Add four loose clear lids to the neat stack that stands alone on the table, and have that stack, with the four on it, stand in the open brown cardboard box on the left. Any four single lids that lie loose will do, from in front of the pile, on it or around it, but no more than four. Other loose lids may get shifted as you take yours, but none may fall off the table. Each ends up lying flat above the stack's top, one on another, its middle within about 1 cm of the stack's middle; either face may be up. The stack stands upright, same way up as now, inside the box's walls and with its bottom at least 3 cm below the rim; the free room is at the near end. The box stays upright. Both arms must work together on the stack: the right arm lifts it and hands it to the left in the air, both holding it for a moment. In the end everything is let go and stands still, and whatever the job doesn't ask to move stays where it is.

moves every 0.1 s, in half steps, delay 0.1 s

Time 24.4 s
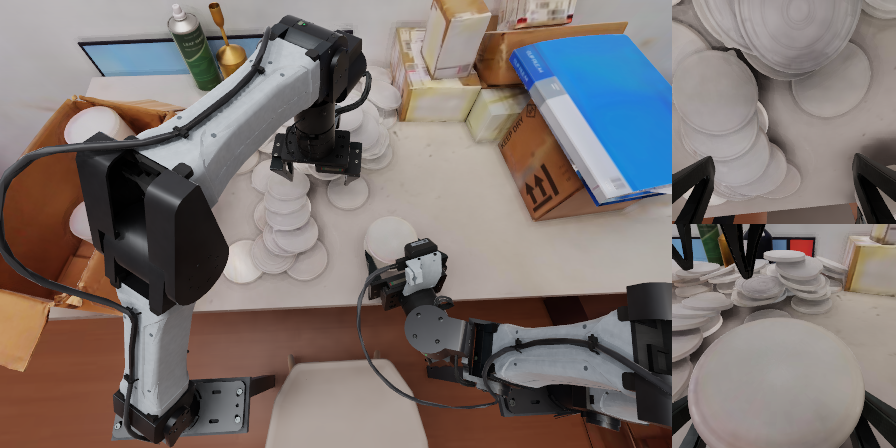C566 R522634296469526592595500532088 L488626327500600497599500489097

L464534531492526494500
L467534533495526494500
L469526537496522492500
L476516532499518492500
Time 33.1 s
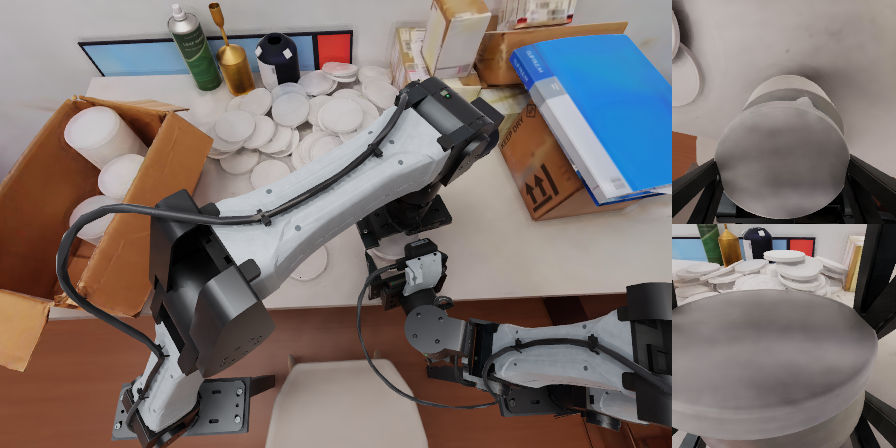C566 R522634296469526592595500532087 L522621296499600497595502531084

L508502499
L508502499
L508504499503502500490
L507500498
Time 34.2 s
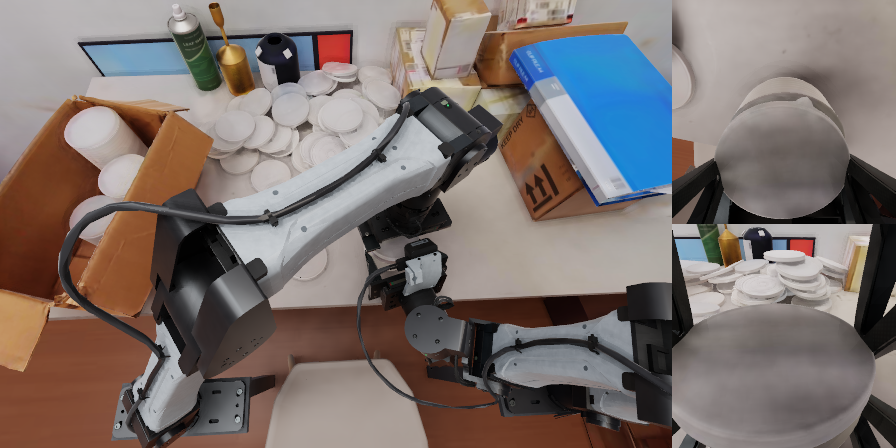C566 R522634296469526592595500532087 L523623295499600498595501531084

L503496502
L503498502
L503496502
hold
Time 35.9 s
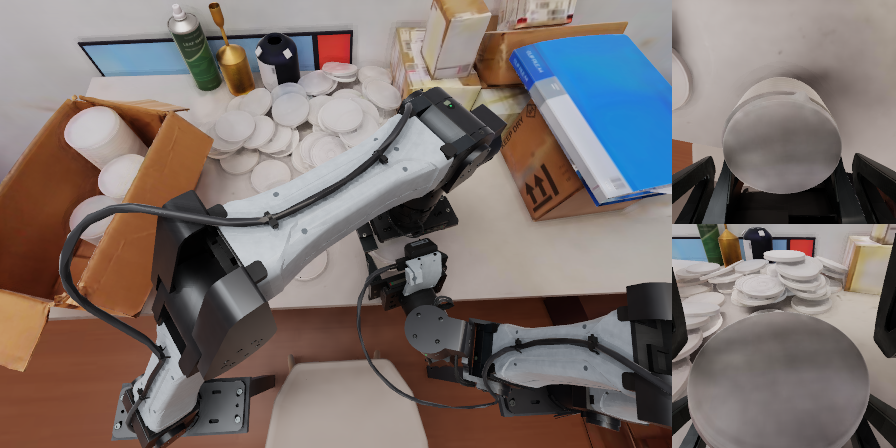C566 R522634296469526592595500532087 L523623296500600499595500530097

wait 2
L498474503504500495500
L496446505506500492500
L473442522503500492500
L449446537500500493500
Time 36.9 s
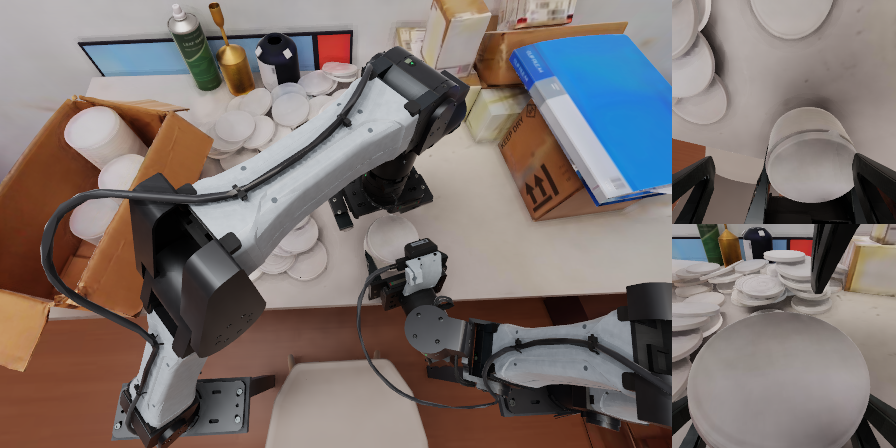C566 R522634296469526592595500532087 L511619305497600495594504533097

L452470527496510492500
L457484527497510490500
L451500531494508491500
L439512534490508493500
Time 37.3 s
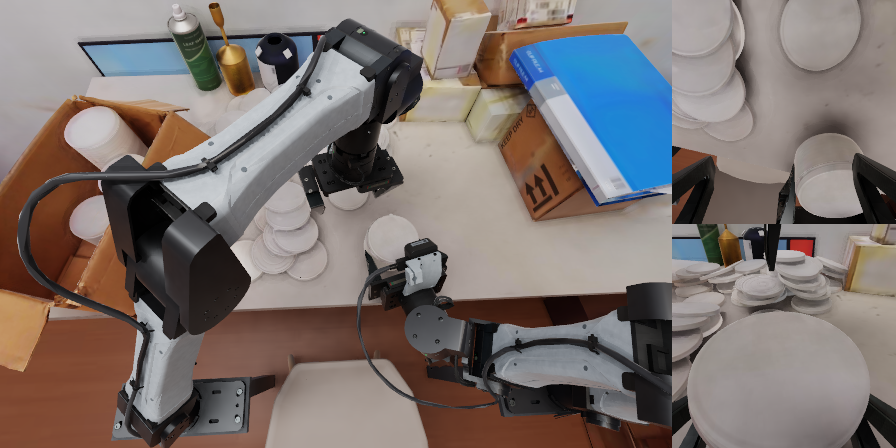C566 R522634296469526592595500532087 L502618310498600491595504532097

L448512526491506496500
L450524523491508496500
L447538523490508497500
L442552526487508498500
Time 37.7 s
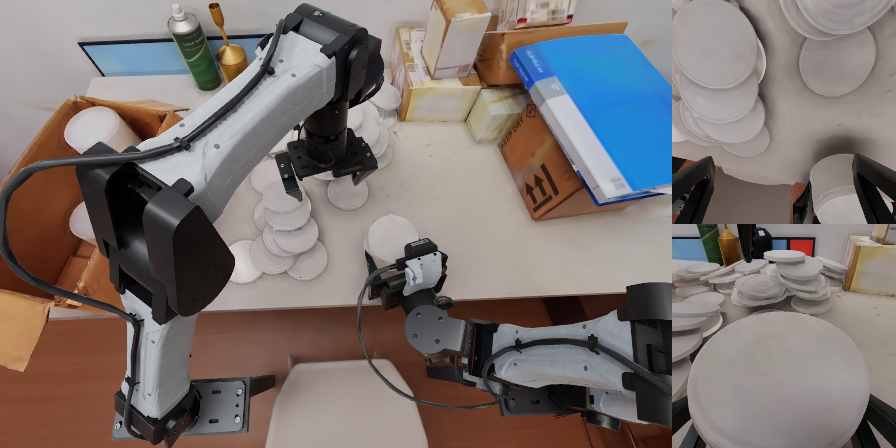C566 R522634296469526592595500532087 L494620316499600490595504532097

L450542520488506499500
L450544520486506499500
L454542518487506498500
L458542519488508496500
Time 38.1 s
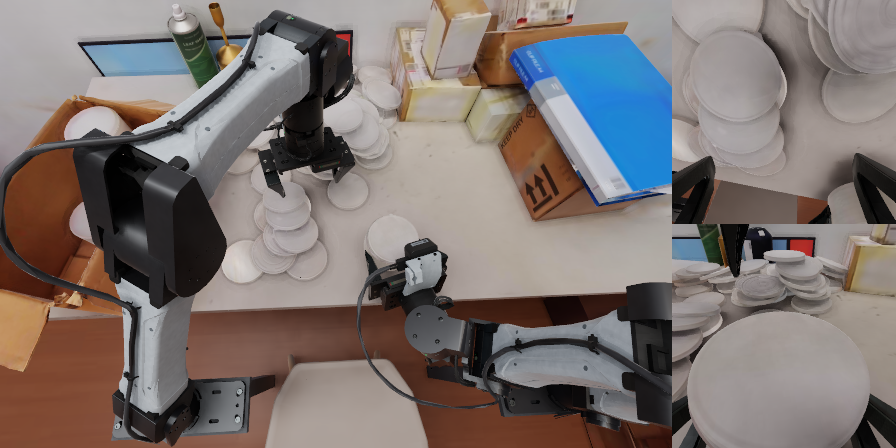C566 R522634296469526592595500532087 L486625321499599486595506532097

L459534521491506496500
L468526516492506497500
L478522513494506495500
L482516514496504495500
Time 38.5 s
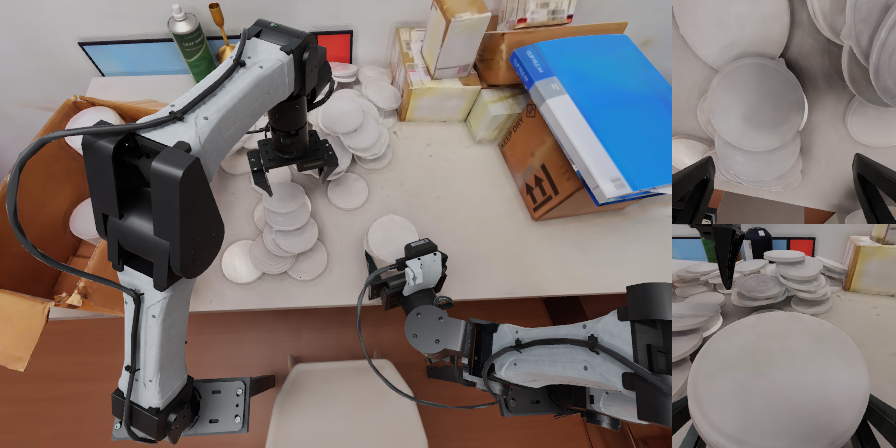C566 R522634296469526592595500532087 L479631324498598481595508530097

L484510515498504496500
L485508514499502494500
L485508514499502494500
L485508514498502496500
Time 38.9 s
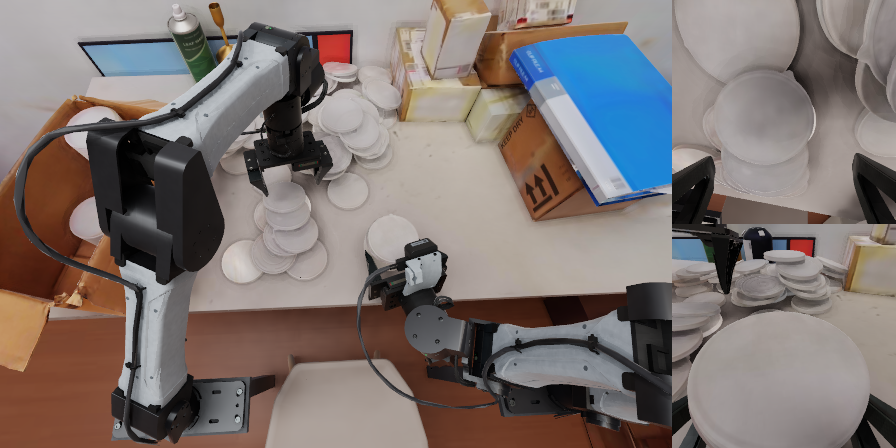C566 R522634296469526592595500532087 L477633326498598480595508530097

L485512514
L490508510
L492504507499502494500
L496498505499502494500
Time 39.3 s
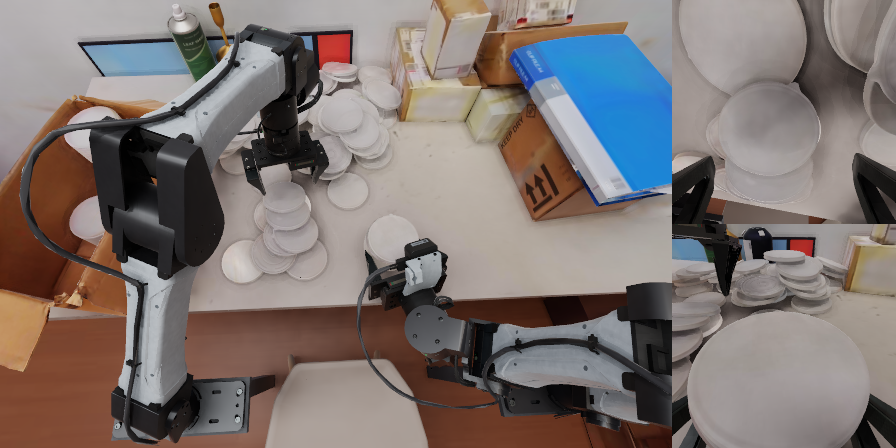C566 R522634296469526592595500532087 L476634327498598479595508530097

L496498505
L496498505
L496500505
L496502502
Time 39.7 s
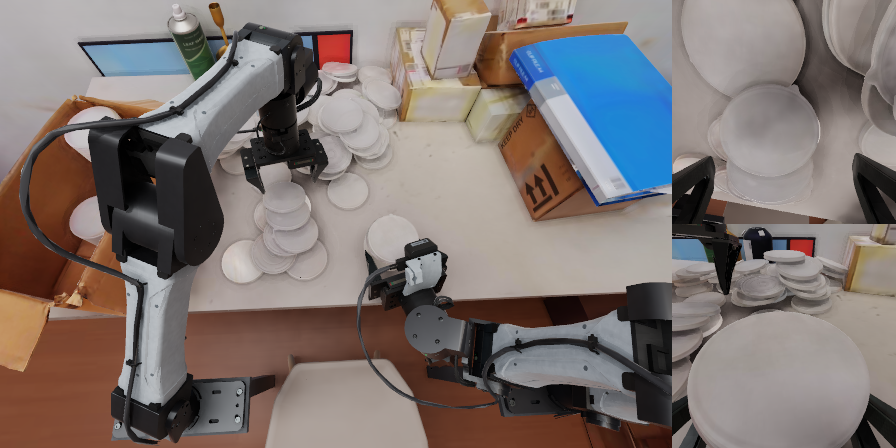C566 R522634296469526592595500532087 L476634327498598480595508529097

hold
hold
hold
hold
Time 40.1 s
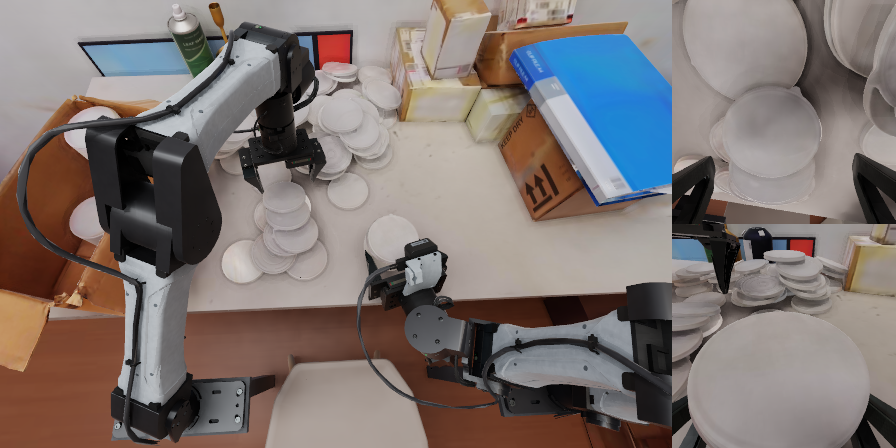C566 R522634296469526592595500532087 L475634328500598479596506529097

hold
hold
L495512496497506500500
L491522496496512499500
L489532492493512500500
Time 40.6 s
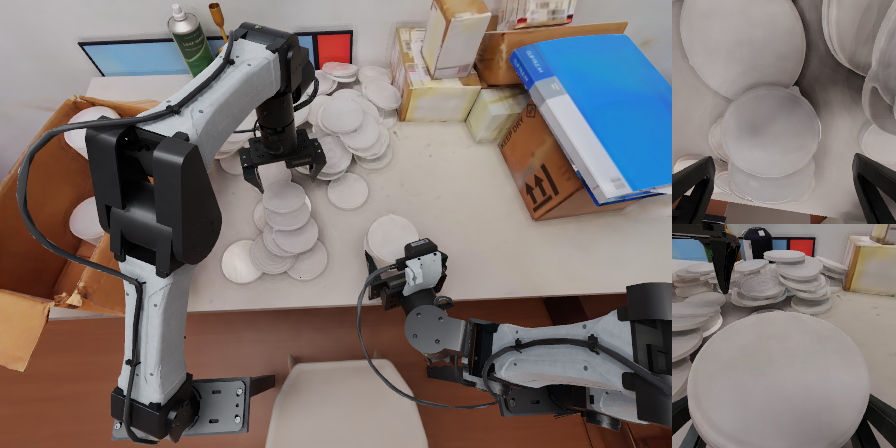C566 R522634296469526592595500532087 L475635328500598480596506527097

L487536488489510502500
L489534484489506502500
L491530486490504503500
L494524485490502503500
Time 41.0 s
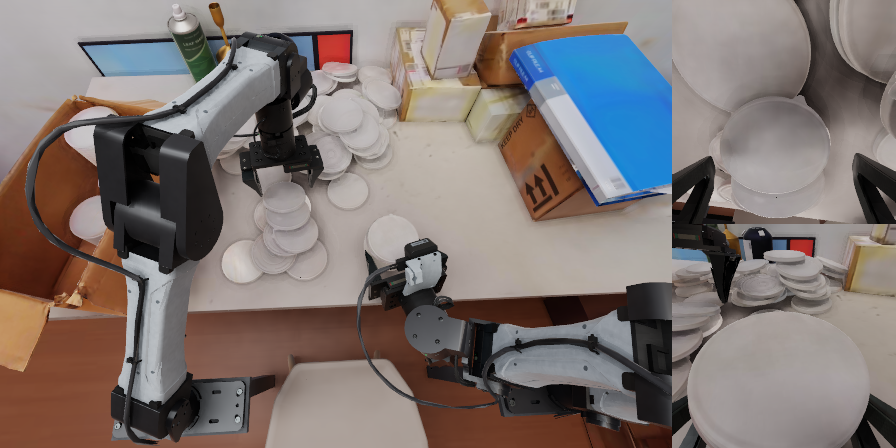C566 R522634296469526592595500532087 L474639327499597476597507523097

L494524485492502504500
L494526485490500503500
L494522485492500504500
L496516489493500502500
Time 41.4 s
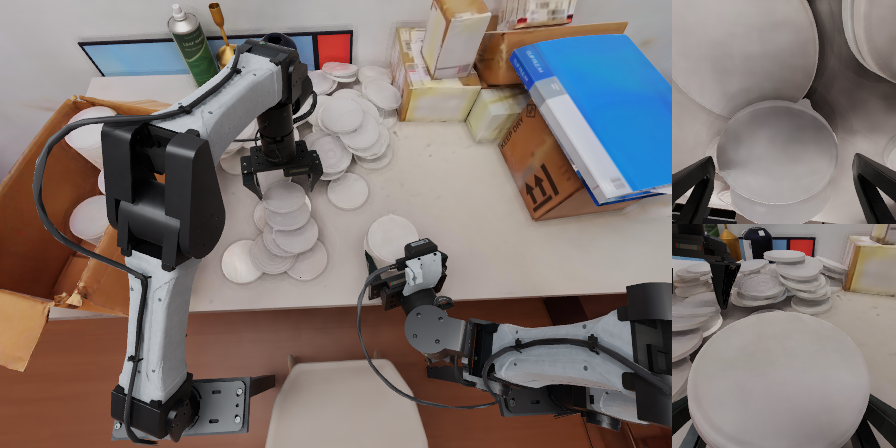C566 R522634296469526592595500532087 L473641326498596473597508522097

L496512489
L496510492
L496508492
L496508492
L496508492
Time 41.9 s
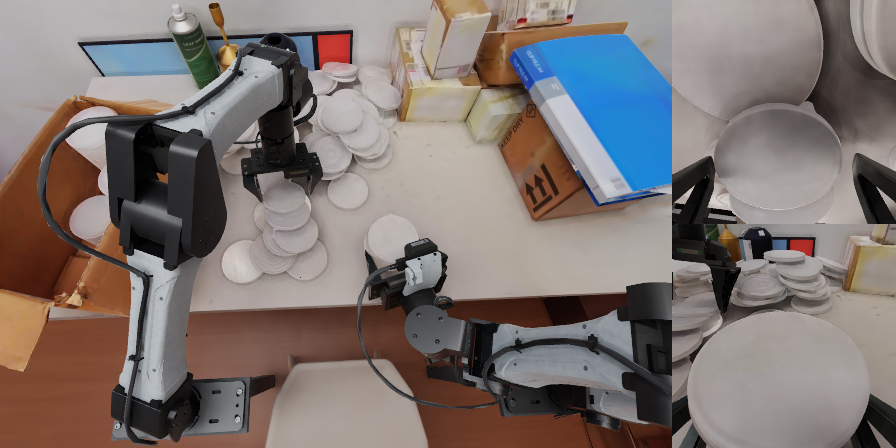C566 R522634296469526592595500532087 L473642326498596472597509522097

L498504496
hold
hold
hold
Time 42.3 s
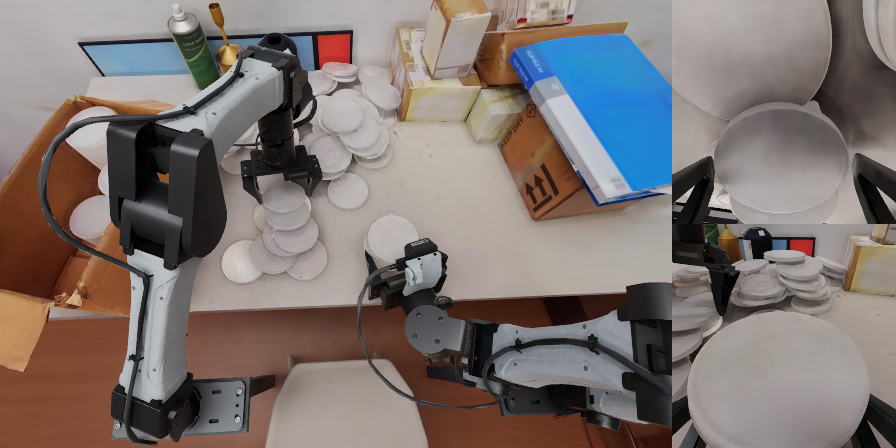C566 R522634296469526592595500532087 L473643325497596471597509522097

L500500500500500500493
L500500500500500500493
hold
hold
hold
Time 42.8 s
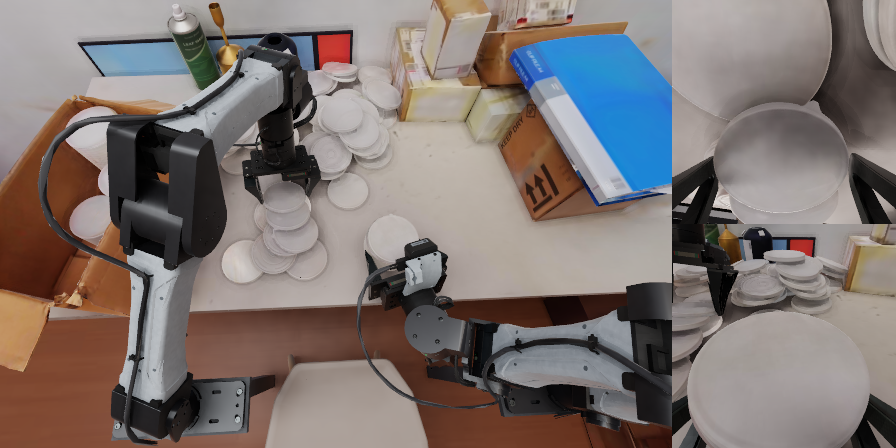C566 R522634296469526592595500532087 L473643325497596471597509522091

hold
L500500500500500500484
L500500500500500500484
L500500500500500500492
L500500500500500500492
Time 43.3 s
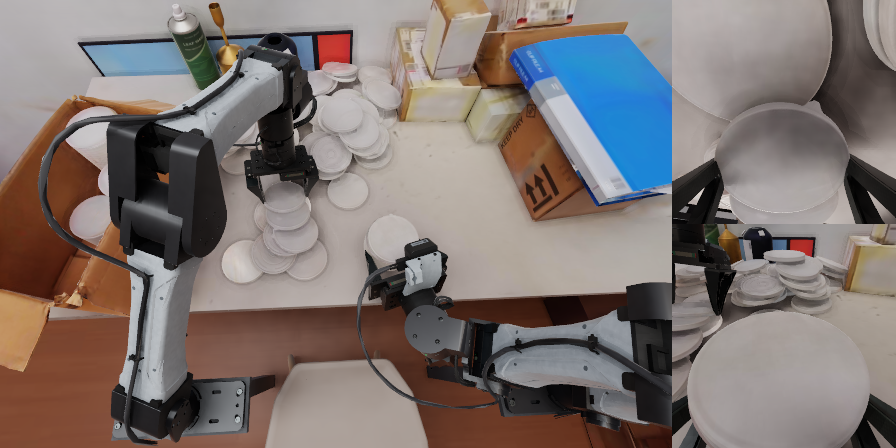C566 R522634296469526592595500532087 L473643325497596471597509522084

L500500500500500500492
L504474498503500500490
L509450494504500498490
L529416485511500498490
L552384481521498496490
L582368474532496494490
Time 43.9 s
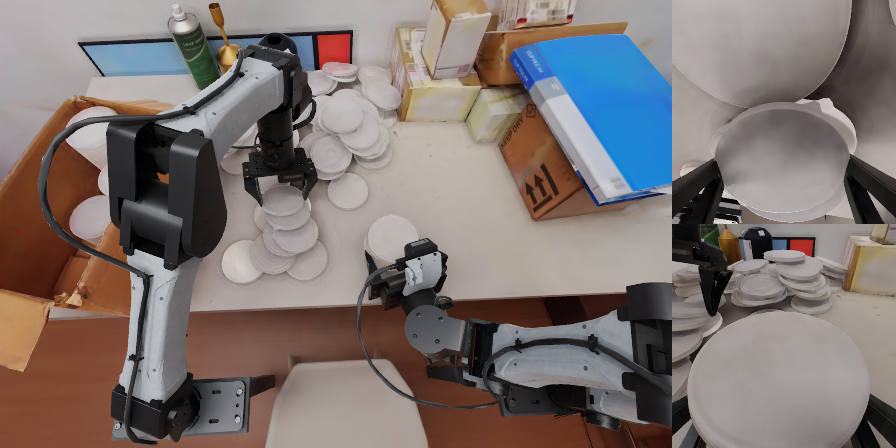C566 R522634296469526592595500532087 L473641322496594467597512521084

L604362466540492493490
L600378461538490493490
L584402458531486496490
L567422461524484498490
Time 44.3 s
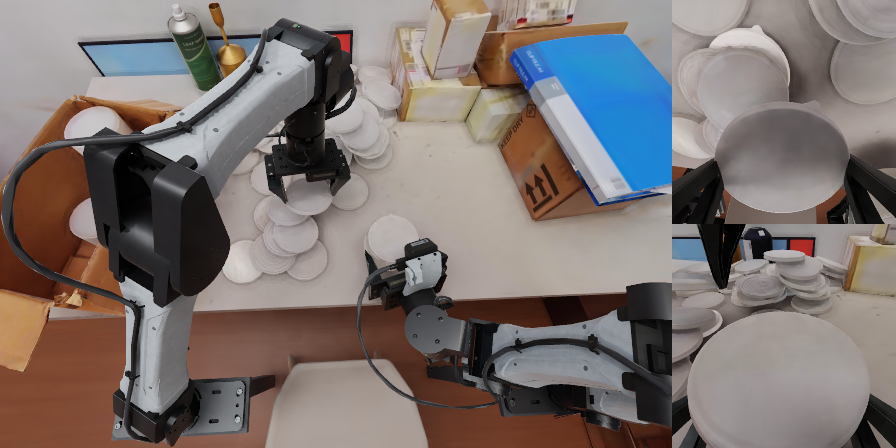C566 R522634296469526592595500532087 L488625316498598481598506521084

L565436461521484499490
L567438458521486499490
L570436458525488497490
L571440459526488495490
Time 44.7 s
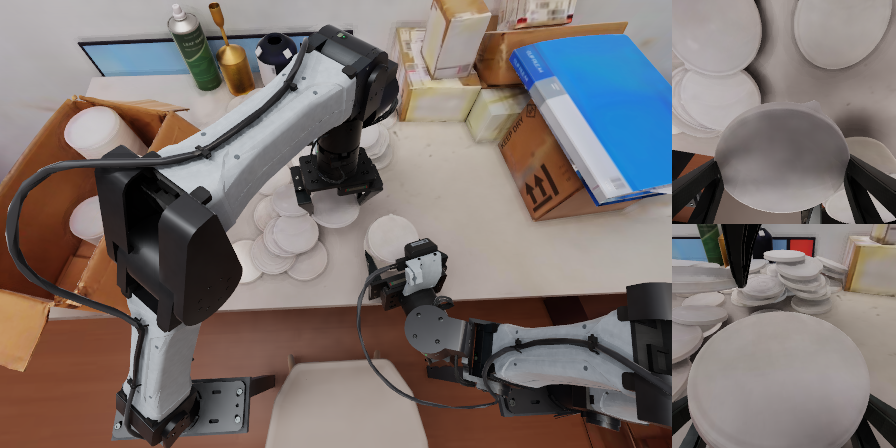C566 R522634296469526592595500532087 L501621307496599486597507524084

L571446459525488494490
L568452456522488494490
L566458460520488493490
L562462464520488493490
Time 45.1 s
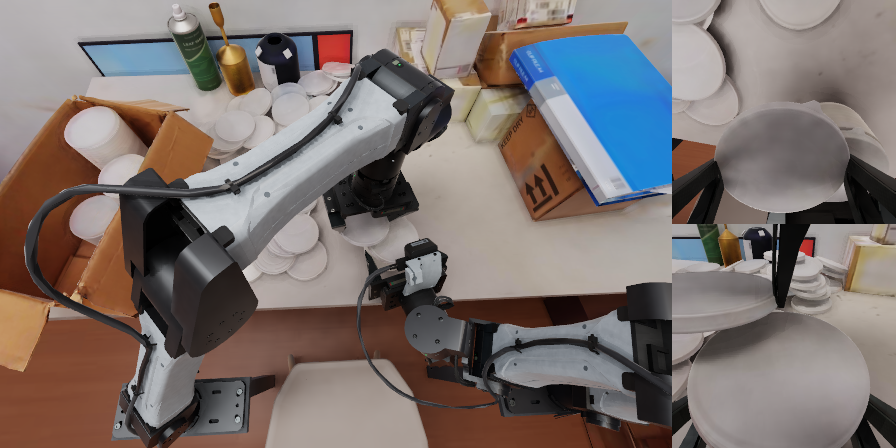C566 R522634296469526592595500532087 L513620299496600491596506526084

L553462473519490492490
L540462483518490493490
L528474499515492494490
L521484509514492495490
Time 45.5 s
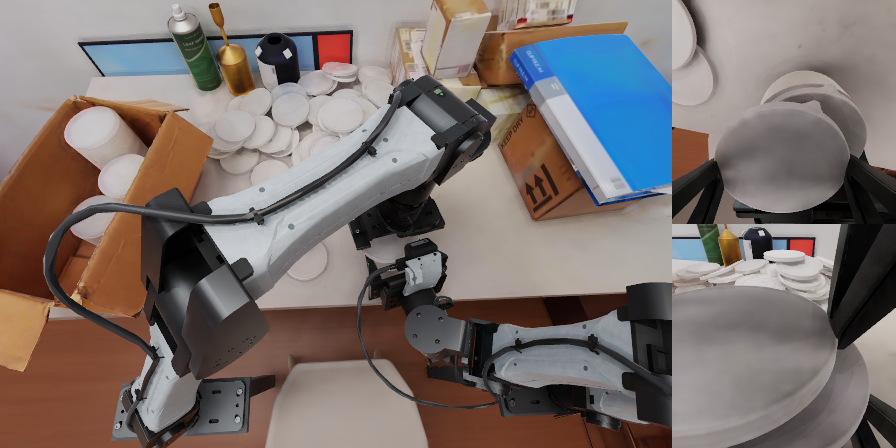C566 R522634296469526592595500532087 L519620294497600494596504527084

L517492510511494496490
L514494508510496497490
L511498506508496499490
L509504504507498500490
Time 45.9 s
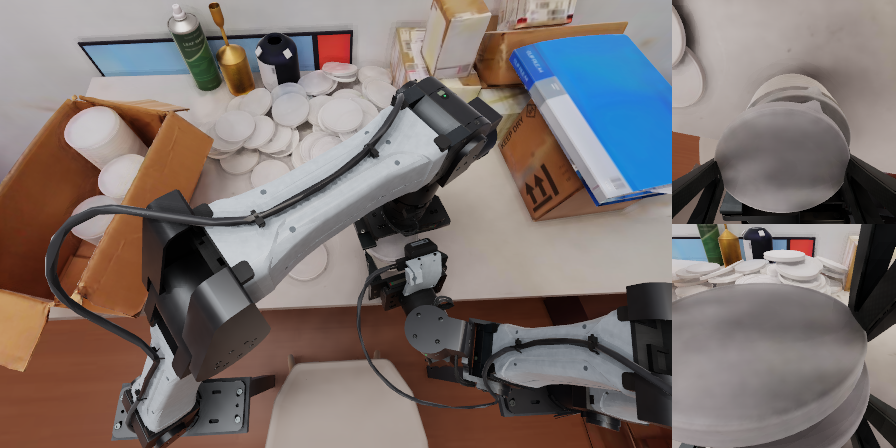C566 R522634296469526592595500532087 L521620295500600497596501529084

L508510503506498502490
L507516500
L504516498504498505490
L502510497
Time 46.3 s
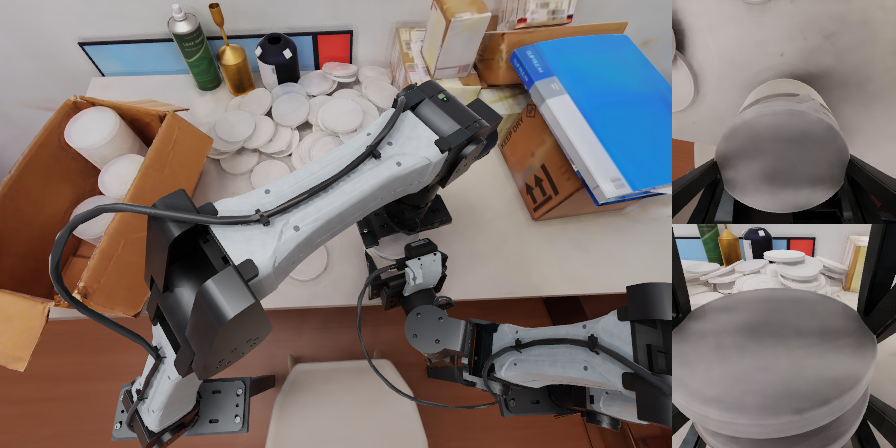C566 R522634296469526592595500532087 L522622296501600498596500530084

hold
hold
hold
hold
